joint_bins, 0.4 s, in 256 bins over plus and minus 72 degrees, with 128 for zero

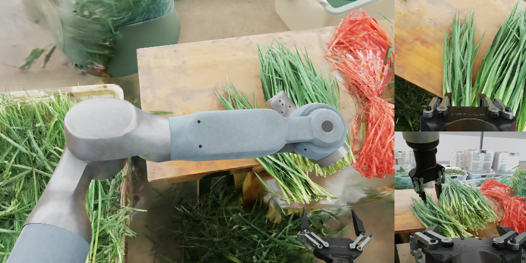R joints -97 78 34 128 9 -15 -4, 416 -213 113, 95 15 -29, 16 -99 2, 104. L joints -22 -87 61 -74 -149 -32 -84, 568 -80 94, 38 11 -92, 70 -68 21, 42. Camera 125 20 913, 46 10 -88, 21 -98 0

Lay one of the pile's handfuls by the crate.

128 128 128 128 128 128 128 255 130 128 129 129 128 128 130 93
